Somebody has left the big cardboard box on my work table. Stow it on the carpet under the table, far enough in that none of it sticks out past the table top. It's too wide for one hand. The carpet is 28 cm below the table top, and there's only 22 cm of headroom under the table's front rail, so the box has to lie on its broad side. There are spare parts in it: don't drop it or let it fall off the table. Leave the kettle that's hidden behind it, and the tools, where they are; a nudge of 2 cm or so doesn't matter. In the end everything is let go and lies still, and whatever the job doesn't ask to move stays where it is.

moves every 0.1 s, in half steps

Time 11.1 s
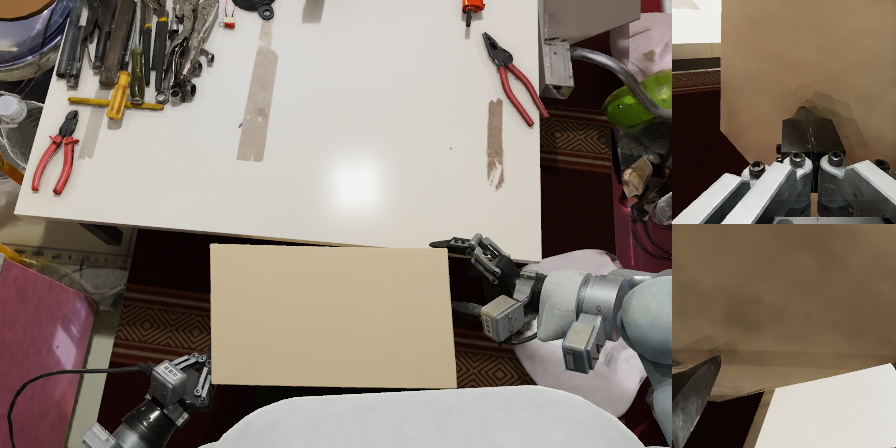C572 R534706296423556533473426562105e621666187 L464723280560524576580480443000e427654148

R476520478507500509500 L526528504492506495500
R475516480513500509500e475492458 L525526508492506495500
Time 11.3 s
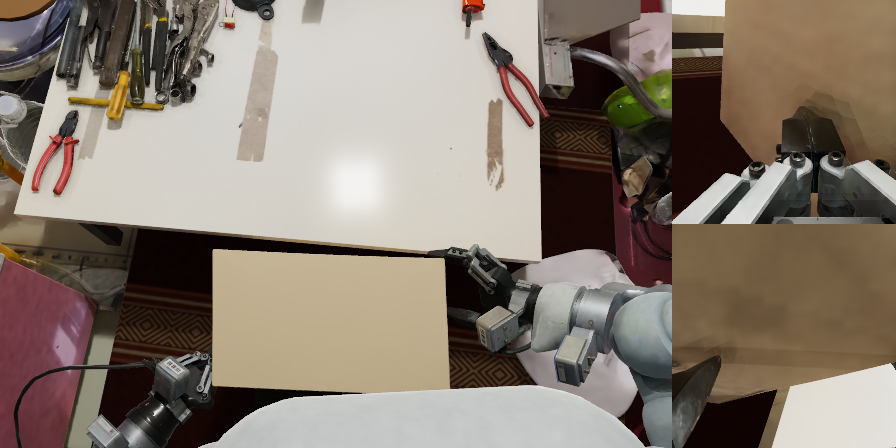C572 R534710295424554536474424559105e617667182 L464728281560527575580477444000e425657150

R477524482530500506500e456490439 L527542514486506495500
R476524472519500507500 L525536512488506495500
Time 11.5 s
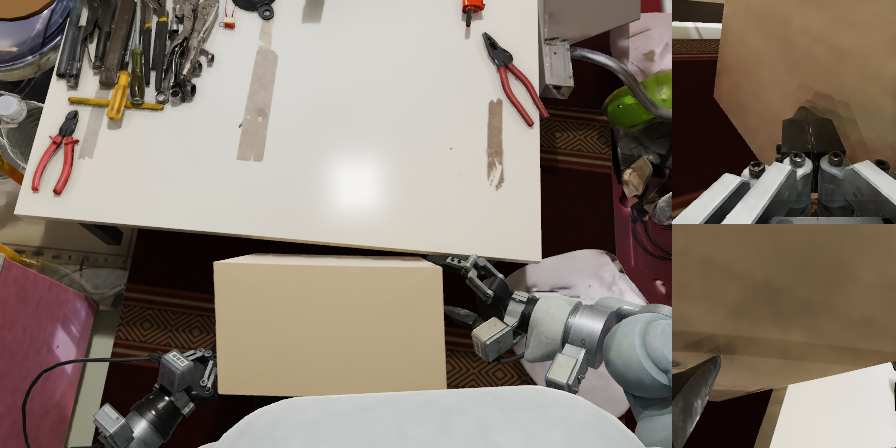C572 R534714295425551542474418551105e612667177 L464734283560532573580474446000e424660152

R474522474519500507500 L527530516490506495500
R475524482532500506500e444496448 L526540522486506495500
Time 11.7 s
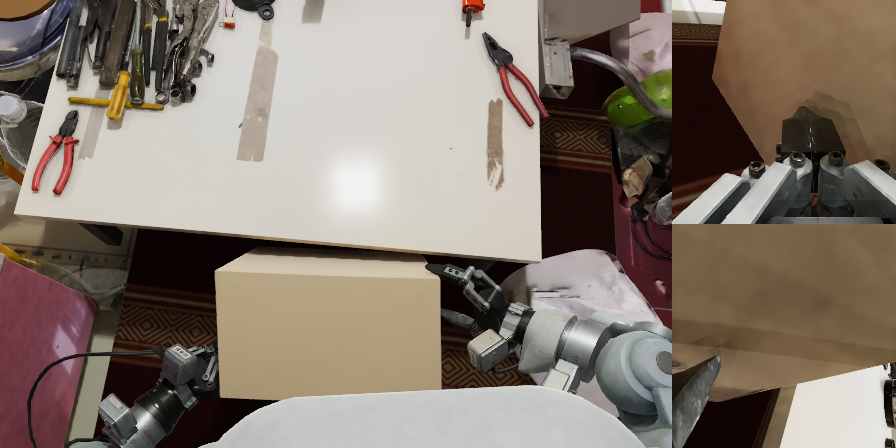C572 R534717294425547548473414542105e606667171 L464739285561535571580470447000e423663155

R473530480534502507500e455488455 L526542528486506495500
R474532478534500507500 L526540530486506495500
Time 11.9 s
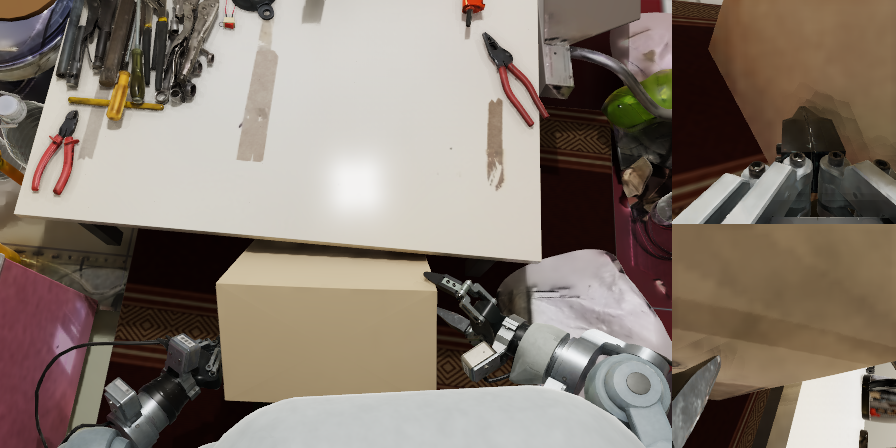C572 R534721294427540555472409530105e601667167 L463745287561540569579467449000e422667159

R473534482534498507500 L526538532488506495500
R475534486532498506500e521492508 L526536534488506495500
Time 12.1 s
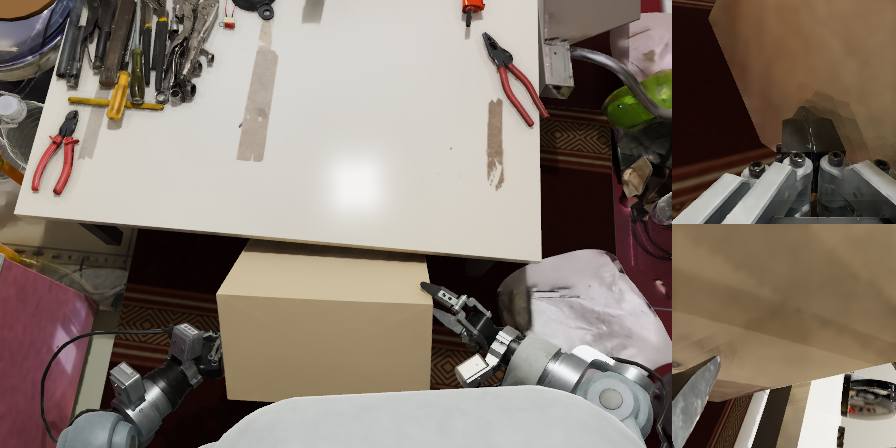C572 R533726294427533560472406517105e598667166 L463751291561544566579464451000e421671163

R475536490532498504500e546492526 L528536534484506493500
R473544484532496502500 L527536536484504493500
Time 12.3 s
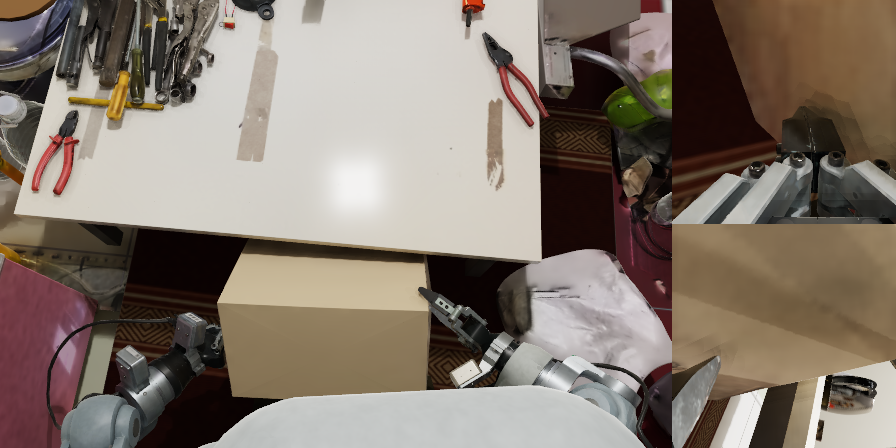C572 R533730294427525564471404505105e602667168 L463757294561548563579460454000e420675168

R473546482528496502500 L526532530484504493500
R477546480524496502500 L529530520484506493500
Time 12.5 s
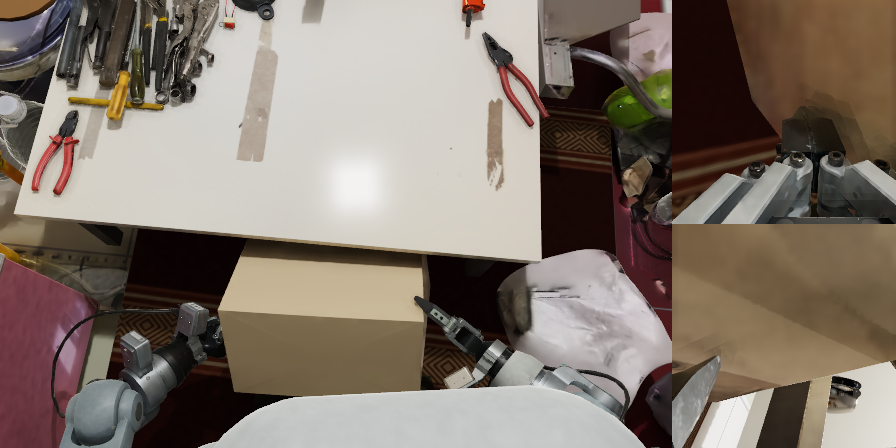C572 R532735293427519566470405494105e602669170 L463762297561552560579457457000e419679172

R476542466498496506500 L529524492486506493500
R477540454471498508500 L528522468488506493500
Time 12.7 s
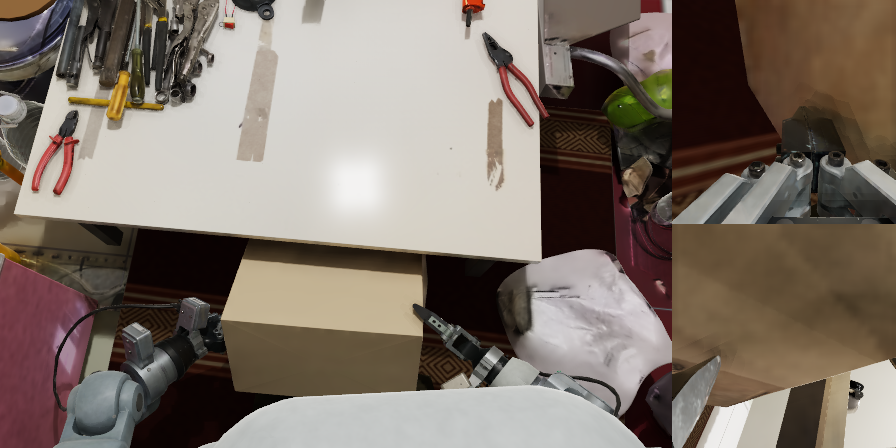C572 R532740290427521566471404498105e601670170 L462765297561554558579455458000e418680174

R475530458465496507500e514482495 L527524458486506493500
R476522468465496507500e524486504 L531518462488506493500
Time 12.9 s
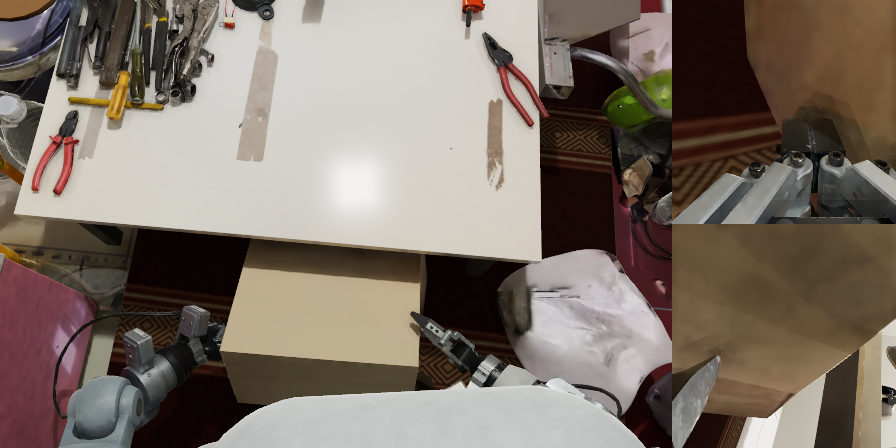C572 R532745287427529562472405512105e603668170 L462769293561557555579453461000e418680174

R478514476467496508500 L532510470492504493500
R476514476469496508500 L530510472491504491500
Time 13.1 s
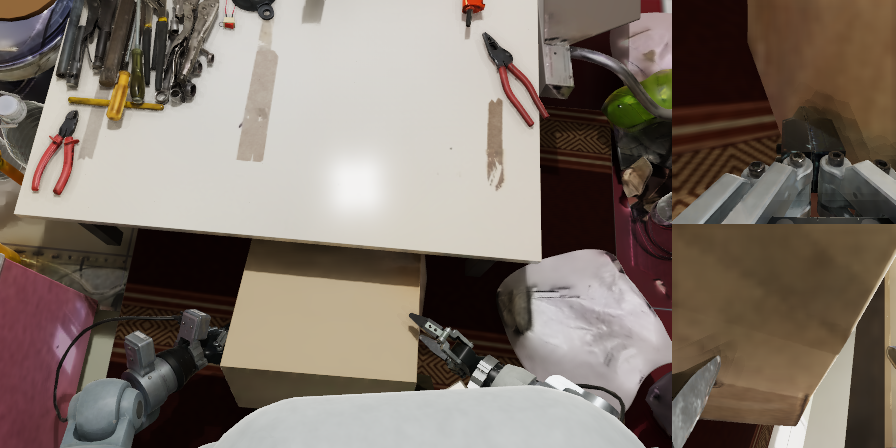C572 R531749285427536558473407524105e605668171 L461771291561559553579452462000e418679174

R477516482471496510500e532496524 L532514474491504491500
R479516488471498510500e545498537 L534512478491506491500
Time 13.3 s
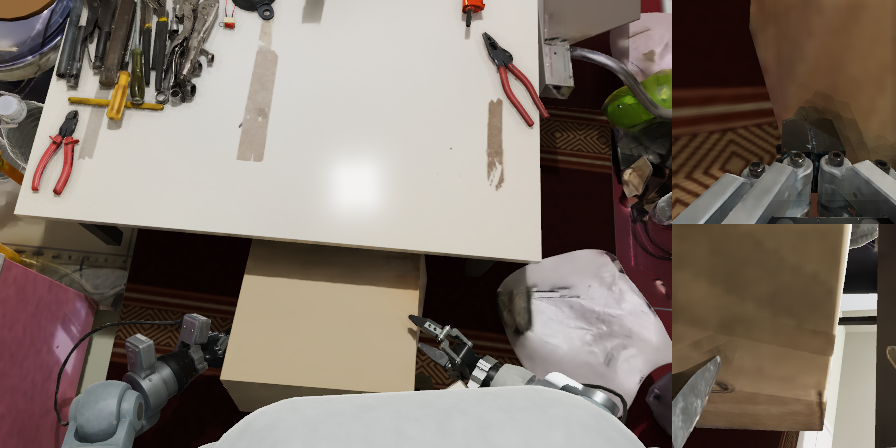C572 R531752284426541554475410534105e607668173 L461774289561561551579450464000e418680175

R480530502473496506500 L534520499490506493500
R479540514475496506500 L535528517492506493500
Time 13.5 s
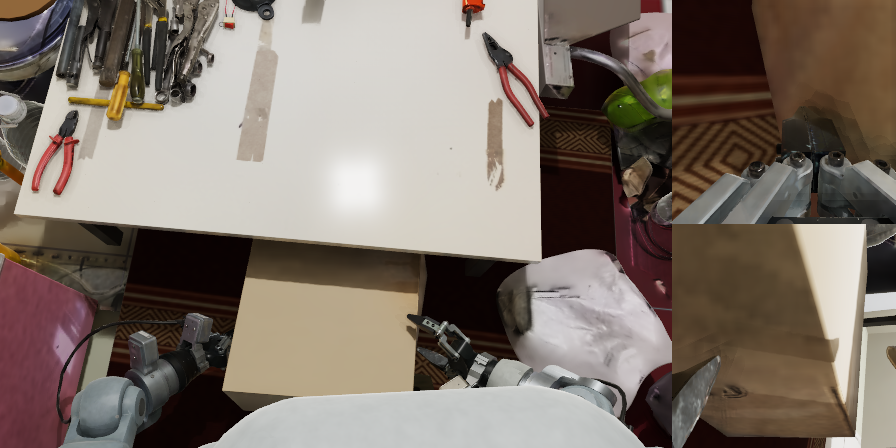C572 R531757284426546549474414543105e610669178 L461778290561562549579449466000e418682177

R485522545487498507500e531530571 L537518545497504492500
R488506559498498506500e542520575 L538504553499504492500
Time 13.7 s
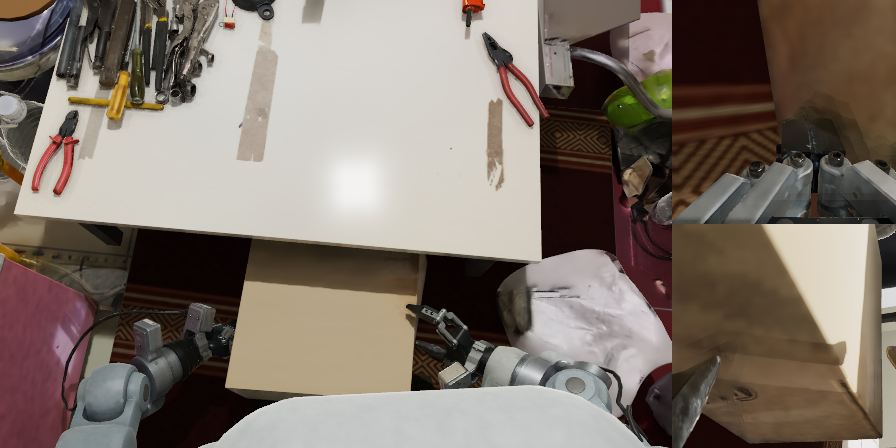C572 R532760289426548547475415547105e612672184 L462781295561563548579449467000e418685182

R488498549 L539494547500504494500
R485494537 L535494537500504494500
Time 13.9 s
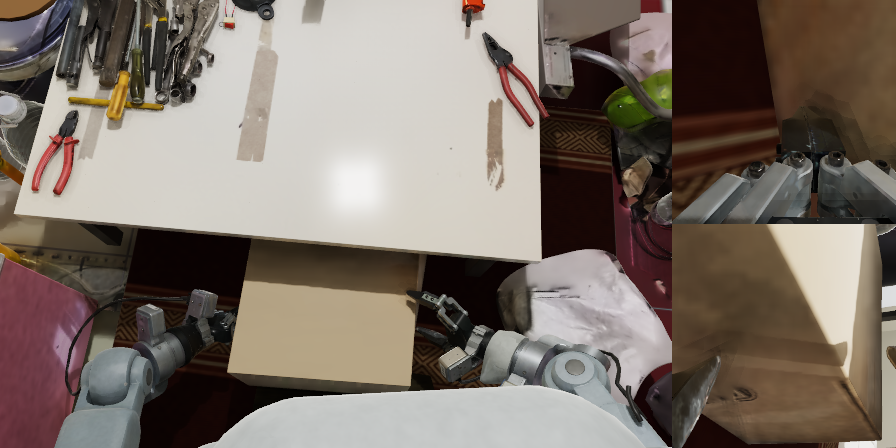C572 R532760293425547547475415546105e615674188 L462781300561563548579449466000e419687186

R488492531e521504542 L536492529500504494500e496512532
R488492527e529498544 L534492523500504494500e494508528
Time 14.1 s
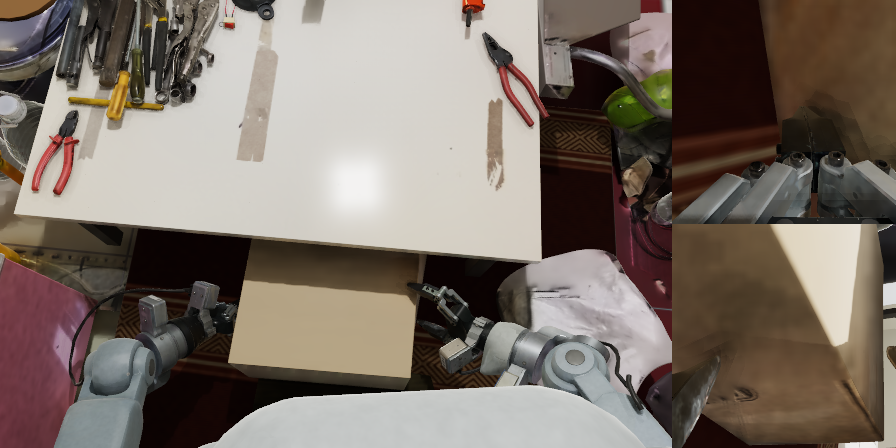C572 R532761297425548547475415547105e617674193 L463781304561563549579449467000e418688189

R484492521 L533492515498506494500
R485490517 L531492512498504494500
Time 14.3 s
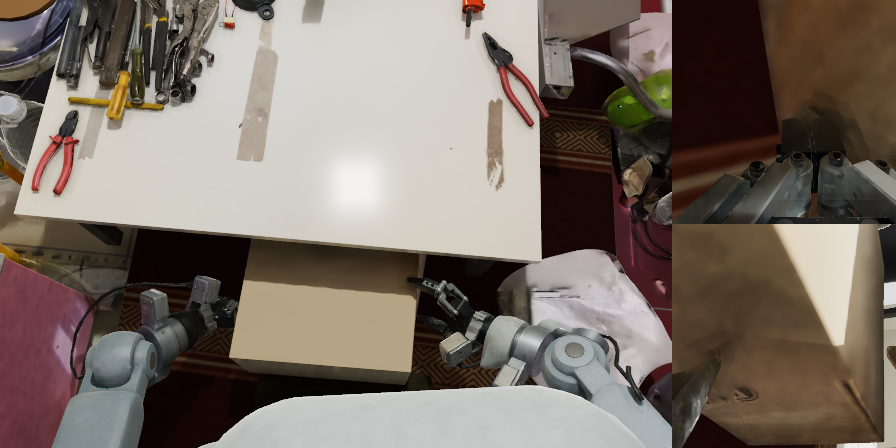C572 R533761300425548547475415546105e618674196 L463781307561563548579449466000e418689191

R485490515 L531490508500504494500
R485490513e518494527 L531490508500504494500
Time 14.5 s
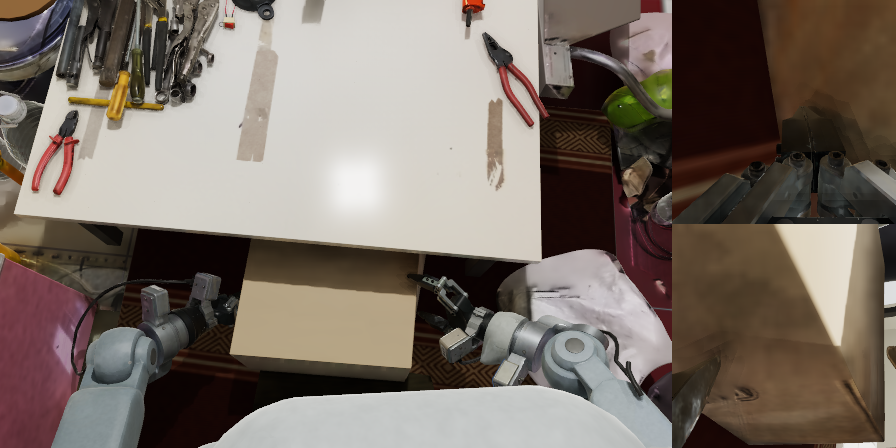C572 R533761301425548547475415547105e619675197 L463781308561563548579449466000e418689192

R485488513e524492532 L531490508500504494500
R485488511 L531490508500504494500
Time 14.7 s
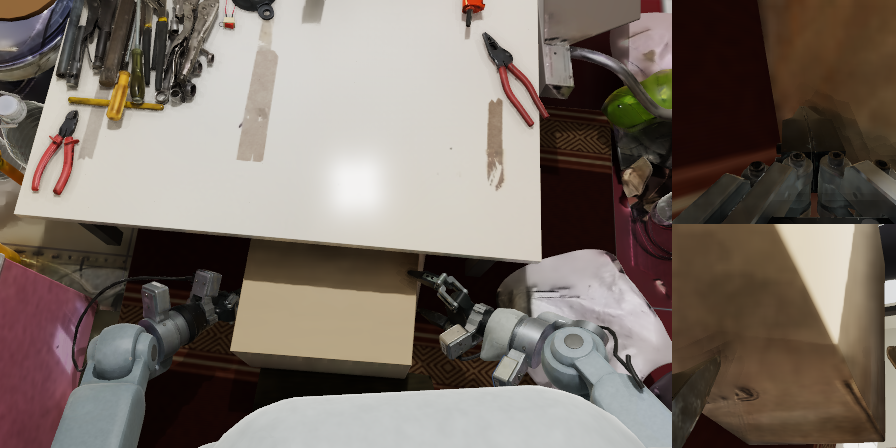C572 R533761302425548547475415547105e621674200 L463781309561563548579449466000e418690194

R485488509 L530490506500504494500
R486488505 L530490500500504494500
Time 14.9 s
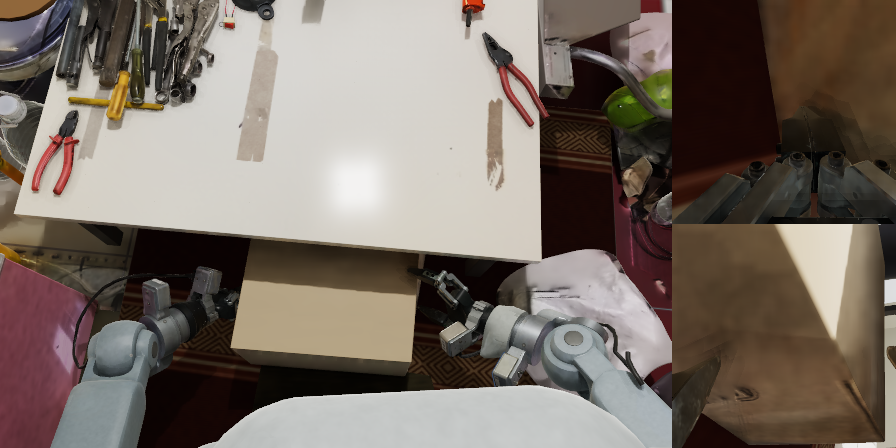C572 R533761303425548547475415546105e621674201 L463781310561563548579449466000e418690194

R484488501e505498508 L530490496500504494500
R484488499e506498506 L531490494500504494500e496498502
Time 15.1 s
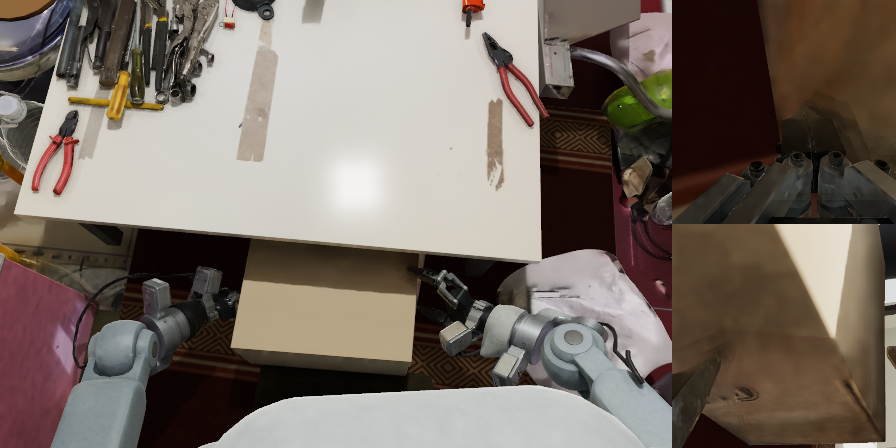C572 R533761304425548546475415547105e622674202 L463781310561563548579449466000e418690195

R484488499 L529490494500504494500e496498502
R484488499 L529490494500504494500
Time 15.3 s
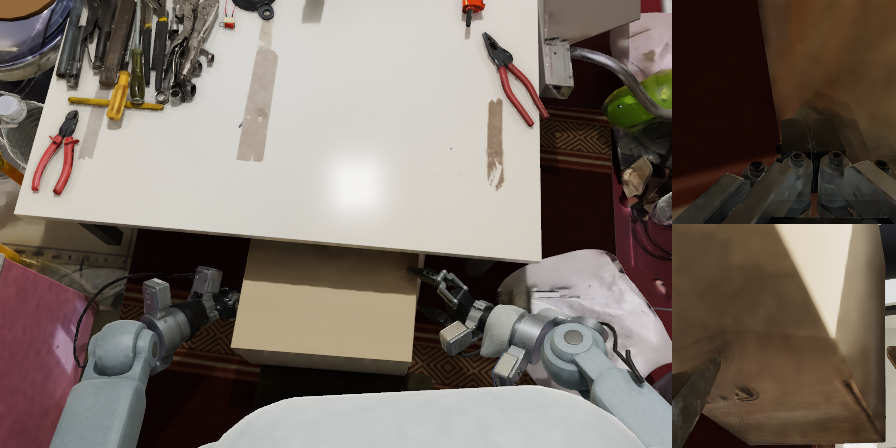C572 R533761304425548546475415546105e622674202 L463781310561563548579449466000e417690195

R484488499 L529490494500504494500
R484488499 L529490494500504494500
R484488499 L529490494500504494500
R484488499 L529490494500504494500
R484488499 L529490494500504494500
R484486499 L529490494500504494500
R484486499 L529490494500504494500
R484488499 L529490494500504494500
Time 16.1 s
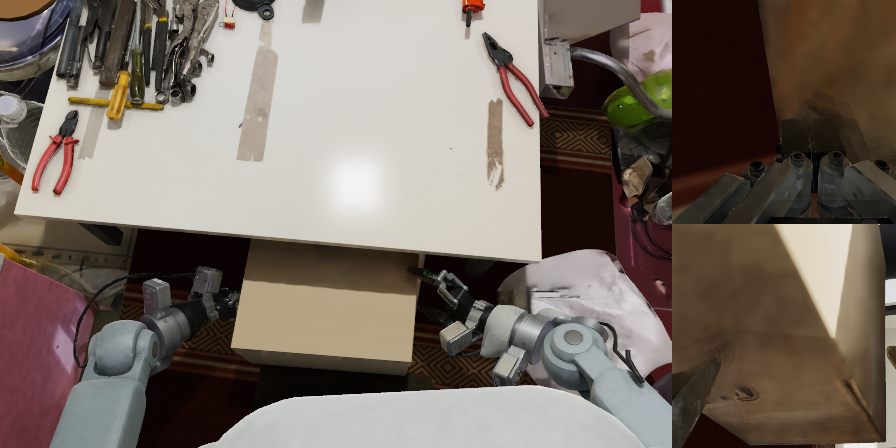C572 R533761304425548546475415547105e622673202 L463781310561563548579449466000e417690195

R509494487498500502500 L499488486500502496500
R532498472494500500500 L472488478500502498500
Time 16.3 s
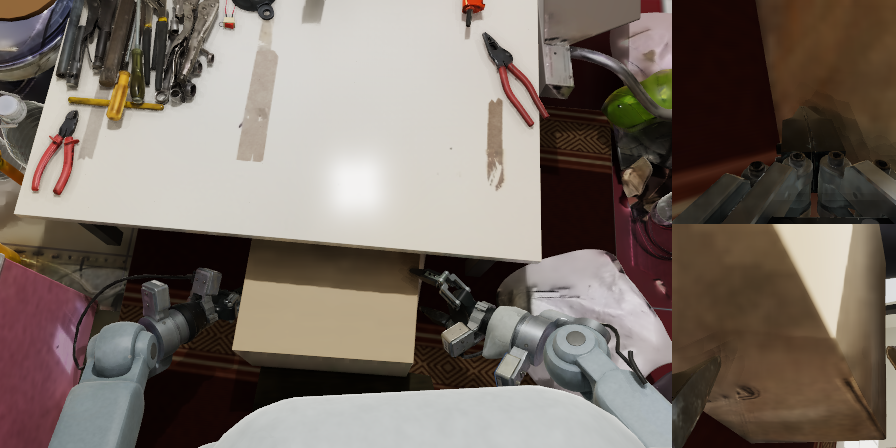C572 R535761302425548546475416548104e623672202 L463781309563562547578448466000e416689194

R549506466492500495500 L446490478500502502500
R536512453488498493460e536454501 L447488464499500508500
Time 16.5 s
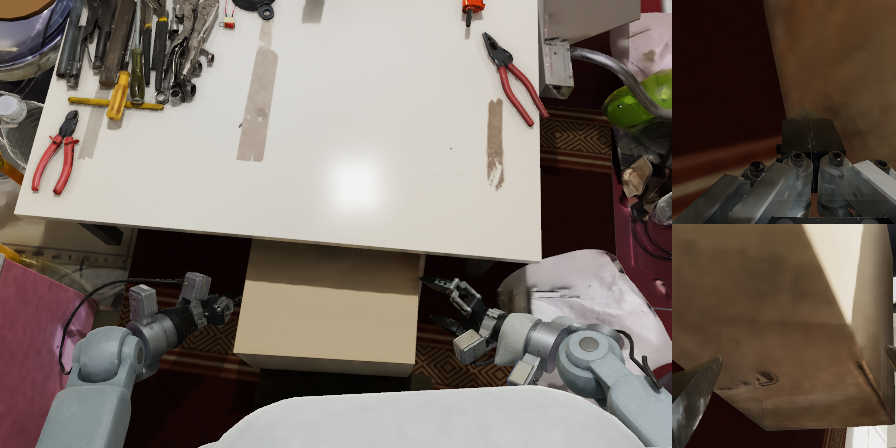C572 R539762298426551544473418550098e626668201 L458779306562563547578449465000e413686192

R517514437486498493460e534454501 L462482443497500508500
R505516430484496493460 L479478434498504504500
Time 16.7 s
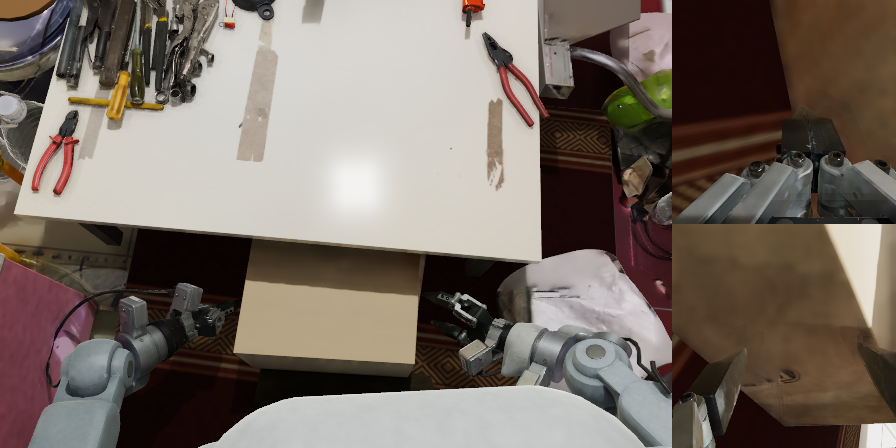C572 R541764292427555541470421554069e630664201 L455778300561564546579450465000e411683187

R499516428484496493460 L481476436500504506500
R499514432484498493460 L483474435500502506500
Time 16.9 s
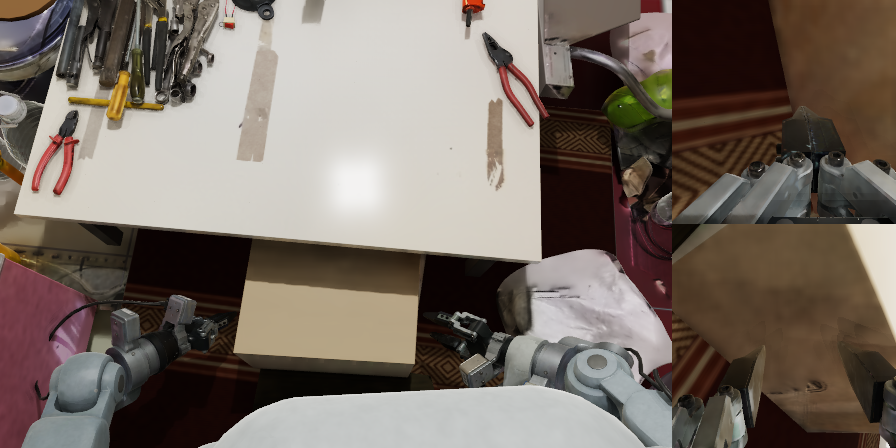C572 R542766285429560537467425558043e631661200 L453775293560565545580451464000e409679182

R495514429484498495460 L489474433498502506500e474446450
R489512429484496493466 L489478433498504506500e475444454
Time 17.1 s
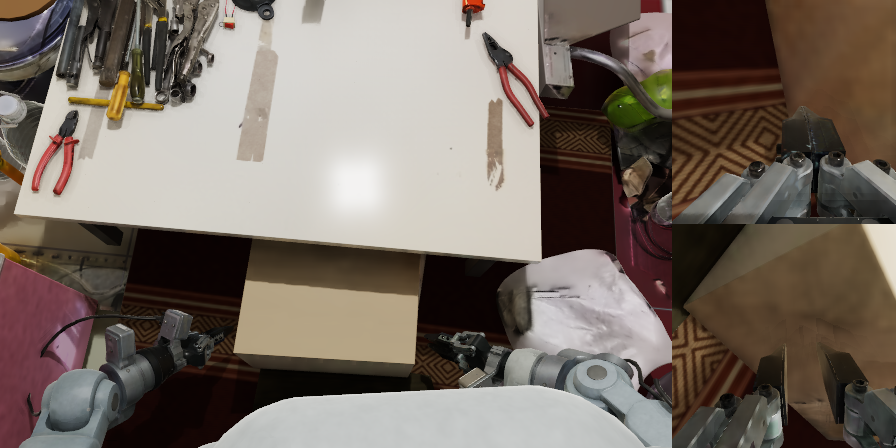C572 R541767278430564533465430562015e632659199 L452773287560567544580452464000e407674177

R485510429482498493479 L495480429500506506500
R481506432484498495494 L497484432500504506500
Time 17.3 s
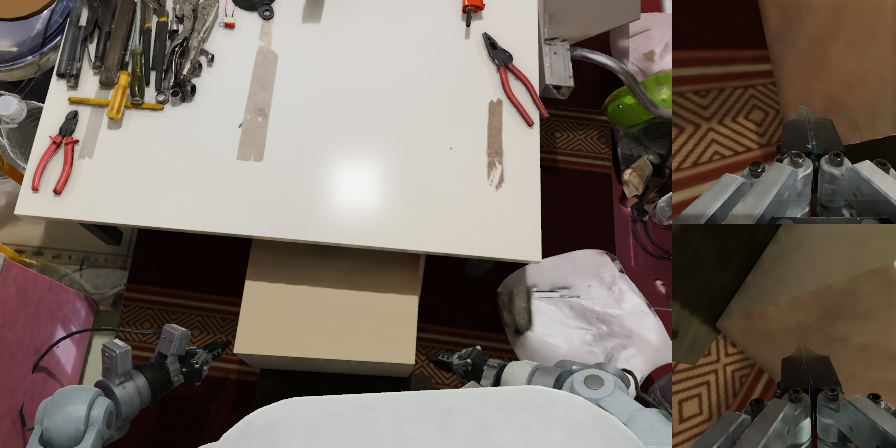C572 R540769271432567528463435566000e633657198 L452771280559568543580453463000e406669172

R464506441486496495500 L511486437498502506500
R450504448486498495500 L524488442498502506500
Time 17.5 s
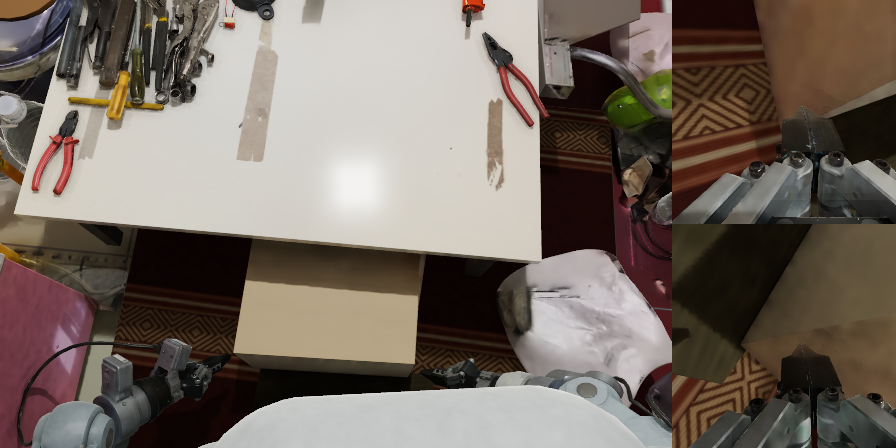C572 R537770265433571524460439569000e632657197 L453770273558570542581455463000e406665168

R454496466490500497500 L523490460
R449494490 L540494481
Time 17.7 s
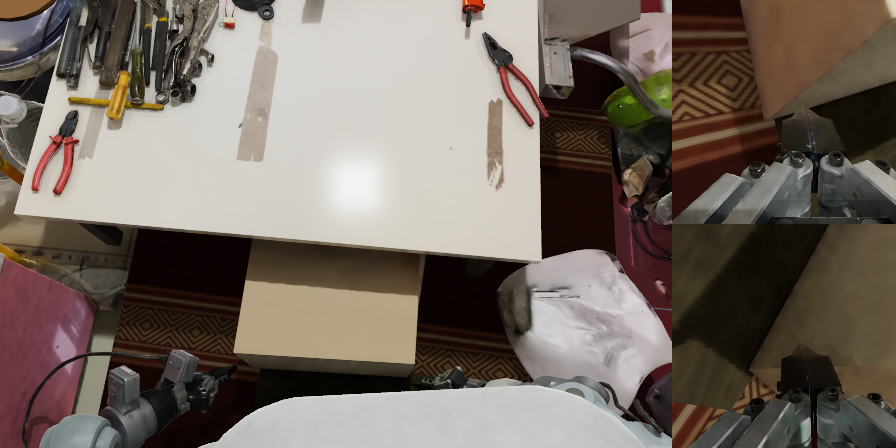C572 R532770262434572521459442570000e630659196 L456770270557570542582456463000e408663165

R435496505 L559498492
R449494508 L553496494
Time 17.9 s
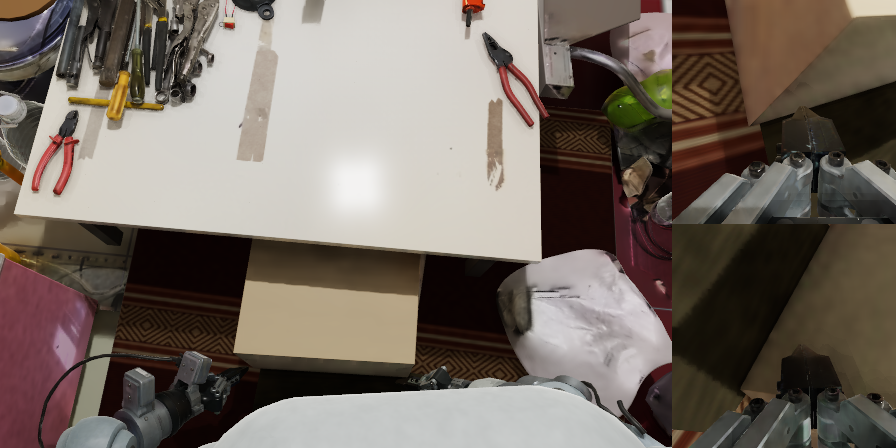C572 R526770262434572521459442571000e628663195 L462769269557570542582455463000e410664164

R466494526 L537496513
R471498542 L534500531
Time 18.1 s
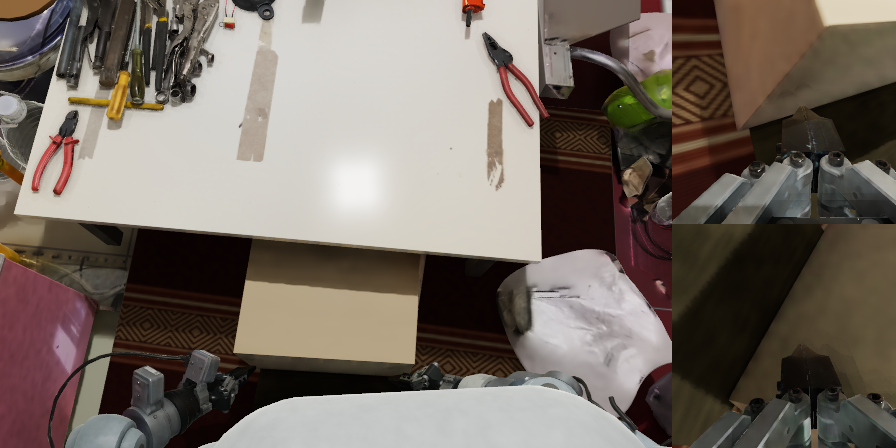C572 R523770265434572521459442571000e626666196 L465770271557571542582455463000e411666165

R479496561506500500500 L532496553504500500500
R495498570508500501500 L519496566508500501500
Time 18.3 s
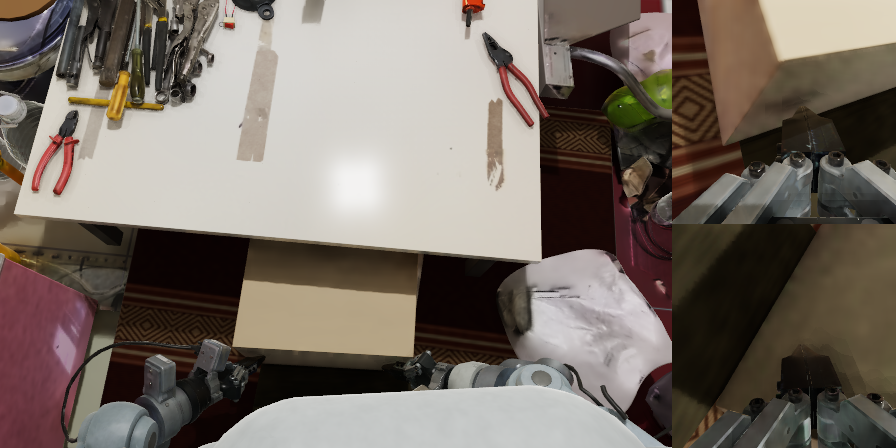C572 R521770270434572522459441569000e624669197 L468769276557570543582456462000e412670167

R506498579518502497500 L508498577518500501500
R508498581526504496500 L506500577526498500500e508532529
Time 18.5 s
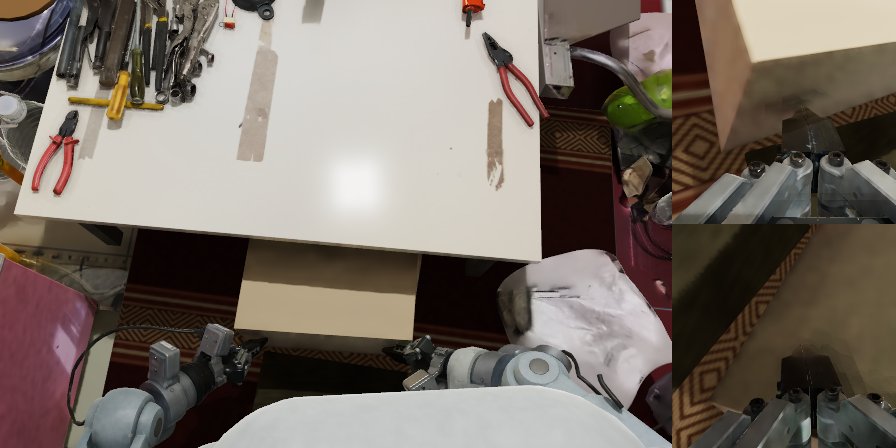C572 R521770278435571527458436565000e623671199 L469769284557566548582459459000e413673170

R508498557518504497500 L504502552520498500500
R508500557520502496500 L502504550520498500500
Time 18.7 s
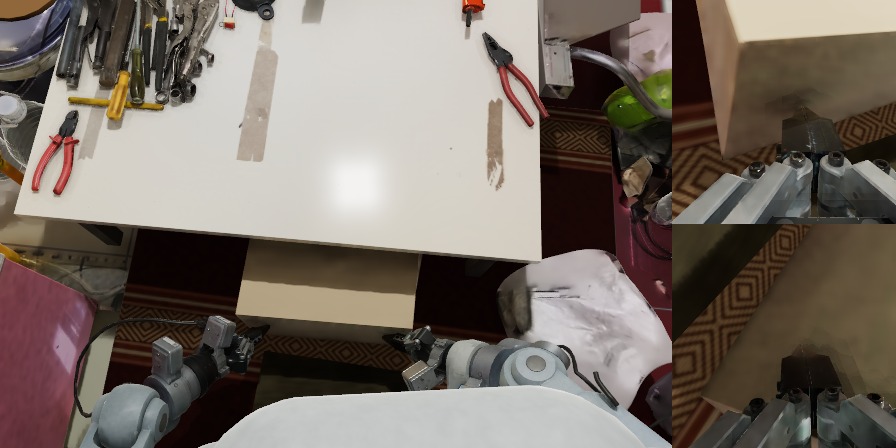C572 R522770283436569532458432560000e622673200 L470769290557562554582462457000e414676172

R511500573529502494500 L503502566528496500500
R508498555520504498500 L500502548520496501500
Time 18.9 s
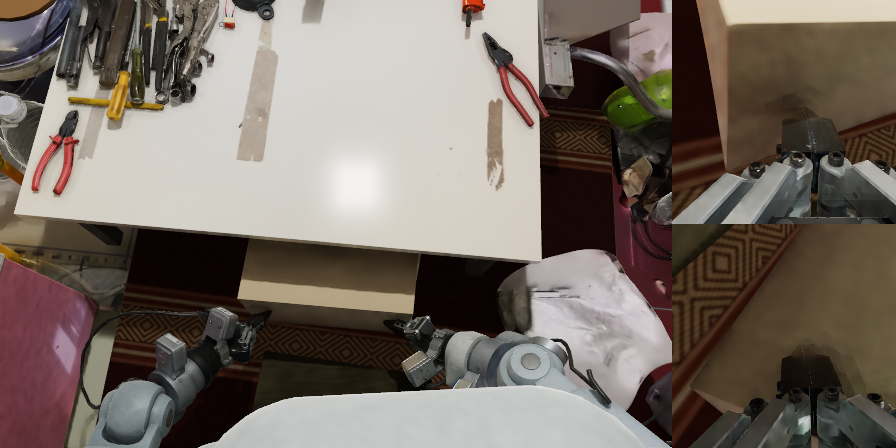C572 R522769290437567539457428554000e621674200 L470769296557557560582466454000e416679174

R508500551516504497500 L503504546516498501500
R507500565520502496500 L503502562520498500500
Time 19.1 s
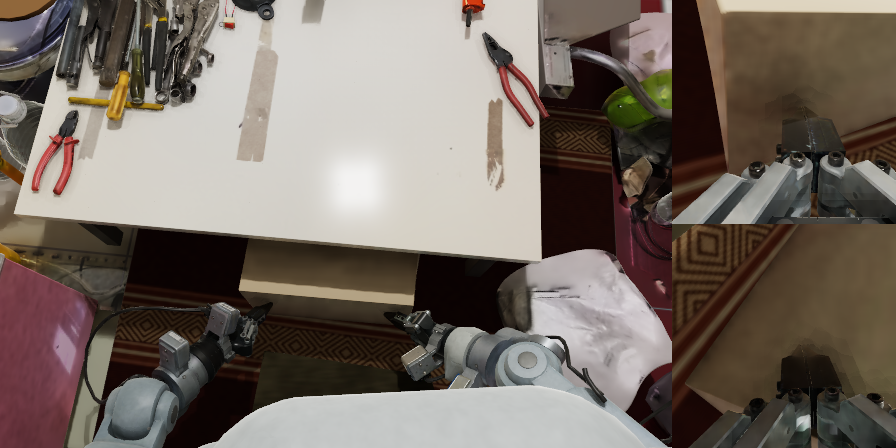C572 R523770294438565543456425550000e620675201 L471769301556553564583469453000e418681176

R510498575522502496500 L505502571522498500500
R510500575520502498500 L503504568520498501500
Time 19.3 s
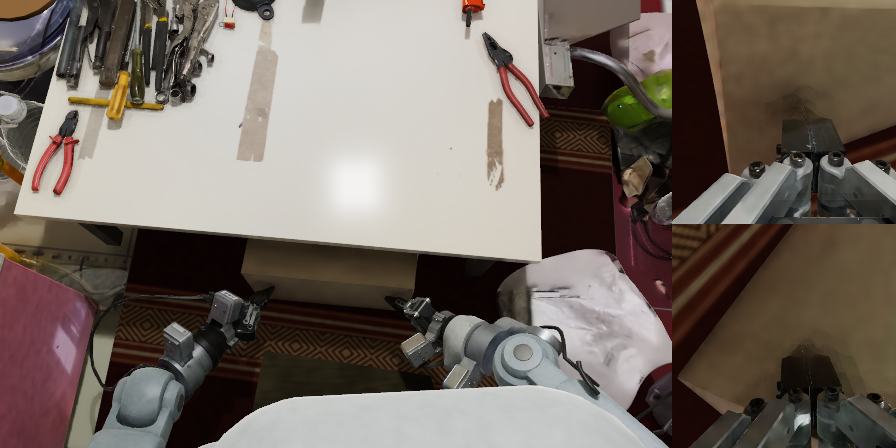C572 R523769300438563547455423545000e618677203 L471769306556548567583472451000e420684179

R510500575518504497500 L503504568518498499500
R511500571516504497500 L503502566516498499500
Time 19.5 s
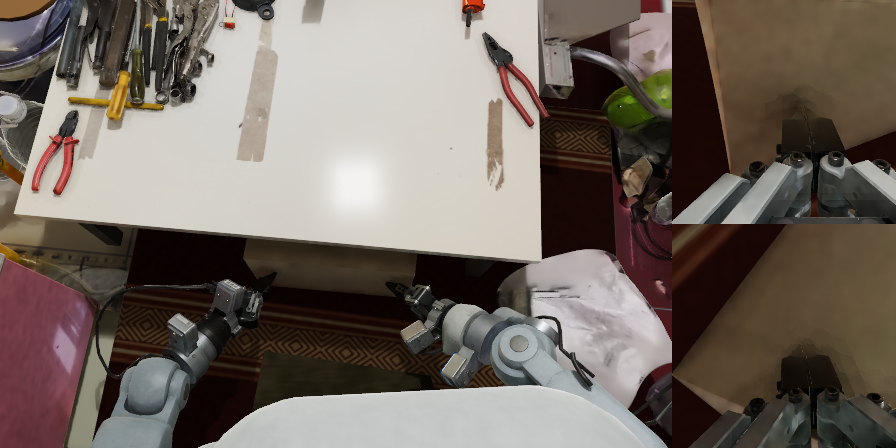C572 R524770308439560552455420539000e616680205 L472769315556542572583476450000e422688185

R509498547512502499500 L501504542510498501500
R507500539508502499500 L501504534508498501500
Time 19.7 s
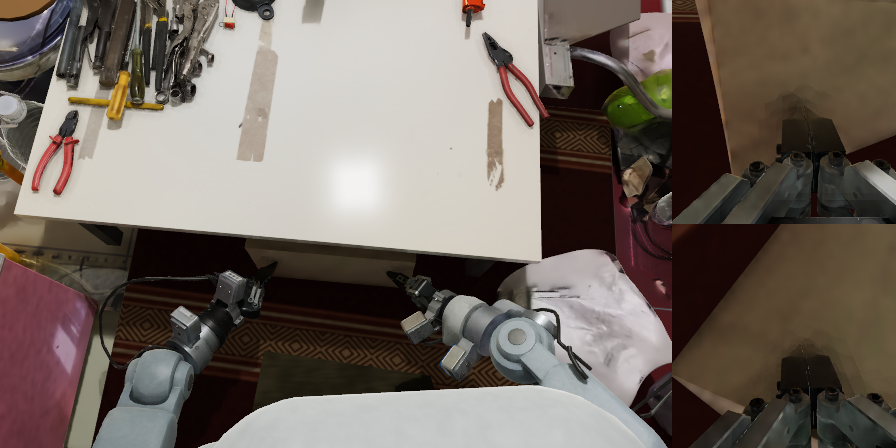C572 R524770312440558555455419536000e615681207 L473769319555540573583478449000e423690188

R507500539508502499500 L501504534508498501500
R507496541508502499500 L499500536508498501500
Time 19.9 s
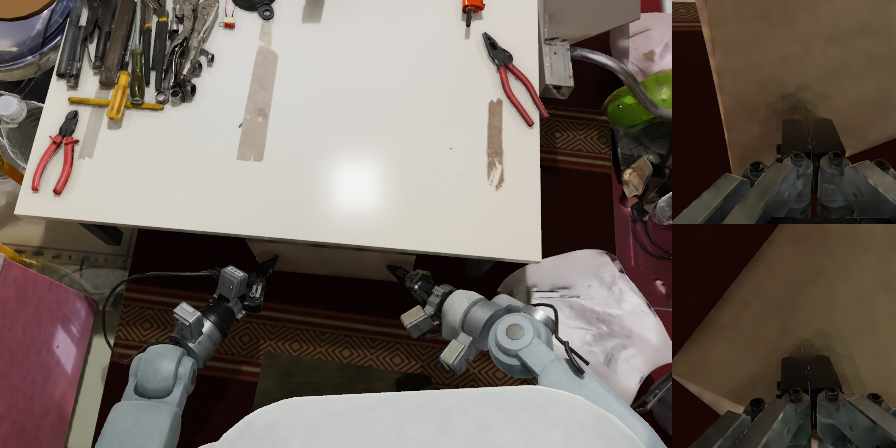C572 R525770316440557556454418535000e615682208 L473769322555537575583479449000e425692190

R508498533506502498500 L500500528
R506498527506502498500 L498502522504500500500
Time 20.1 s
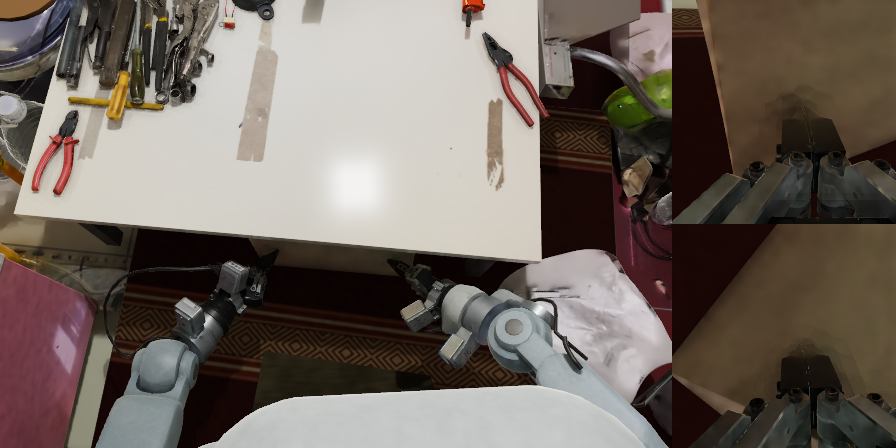C572 R525770318440556557454418533000e614683210 L473769325555536575584480449000e425693192

R504498522506502498500 L499500518
R504498520 L499502516504500502500
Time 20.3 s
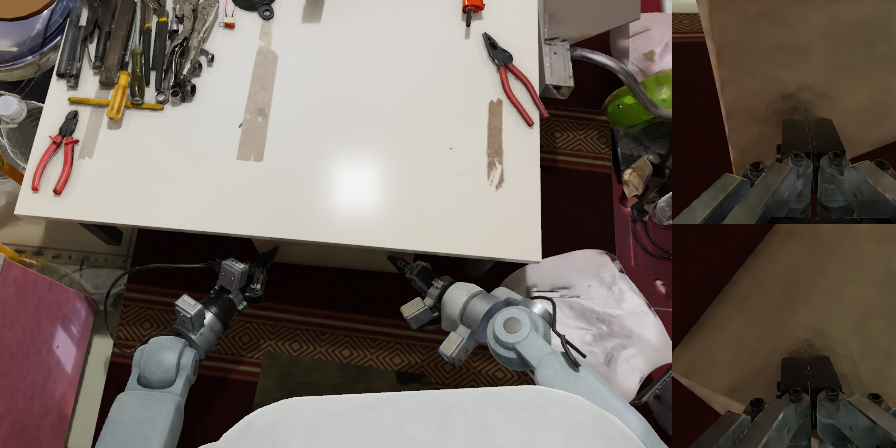C572 R525770320441556558454417532000e614684210 L473769326555535576583481448000e426693193

R506498521504500500500 L501500516
R506498521506500500500 L501500516504498500500
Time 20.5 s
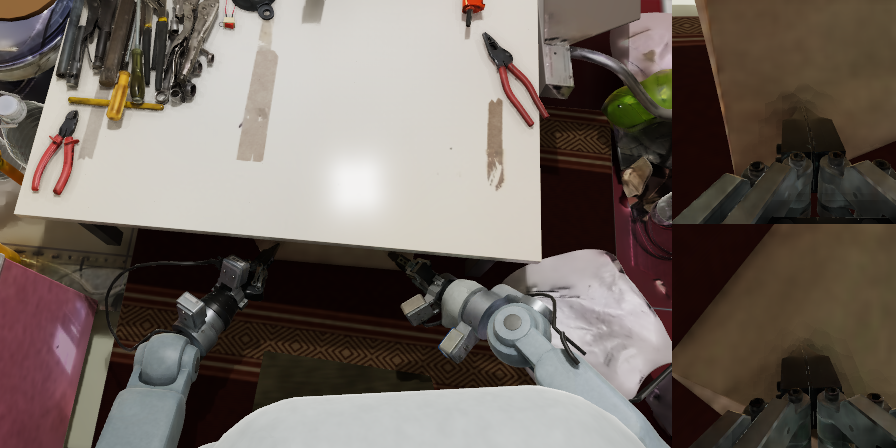C572 R525770322440555559454417531000e613684211 L473769328555534576584482448000e426694194

R505498518 L499500516
R503498512 L499502510
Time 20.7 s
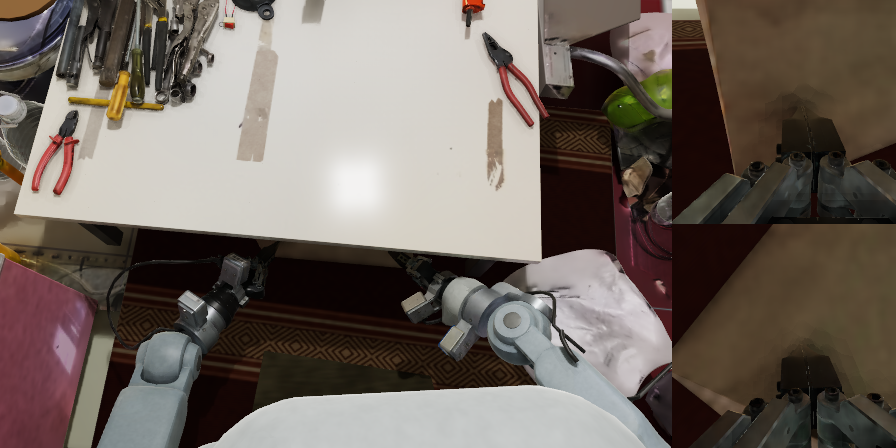C572 R526770323440554559454417530000e613684212 L474769329554534577584482448000e427694195

R503498508 L498500506
R504498506
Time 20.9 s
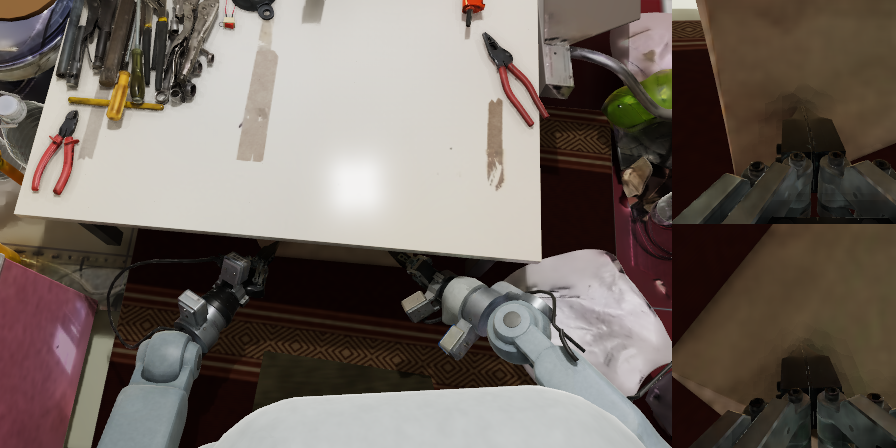C572 R526770323441554559454417530000e613684212 L474769329554534577584482448000e427694196

R502498506
R502498504
R502496504
R502496504
R502498504
R502498504
R502498502
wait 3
R498490472500500500540 L498492470500500500540
